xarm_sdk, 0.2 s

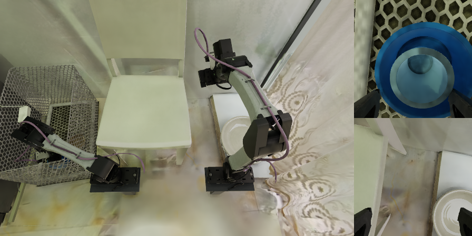R 370 -168 546, 48 11 -87, 22 -98 0, 83. L 154 675 76, -13 24 -96, 94 34 -4, 66. Camera -172 -3 1232, 46 -2 -89, -1 -100 2
right.set_servo_cartesian([370.3, -168.0, 545.9, 179.8, -29.5, 12.9])
right.set_gripper_position(791)
left.set_servo_cartesian([154.5, 675.5, 75.9, -177.5, -15.6, 109.5])
left.set_gripper_position(630)

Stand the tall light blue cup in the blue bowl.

right.set_servo_cartesian([370.1, -168.0, 545.7, 179.7, -29.5, 12.9])
right.set_gripper_position(795)
left.set_servo_cartesian([162.4, 694.0, 174.9, -179.5, -17.2, 110.1])
left.set_gripper_position(638)
